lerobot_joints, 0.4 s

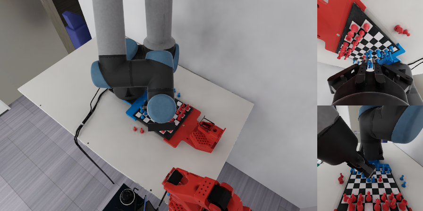R joints -232 -100 149 -104 -90 -1, 182 -18 72, -35 46 -82, -78 -62 -1, 16. Camera 434 -363 720, -33 44 -83, 81 58 -1
{"j1.pos": -232.3, "j2.pos": -99.7, "j3.pos": 148.7, "j4.pos": -103.9, "j5.pos": -90.1, "j6.pos": -0.9, "grip.pos": 19}

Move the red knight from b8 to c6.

{"j1.pos": -215.7, "j2.pos": -109.4, "j3.pos": 149.3, "j4.pos": -111.6, "j5.pos": -84.1, "j6.pos": 17.5, "grip.pos": 19}
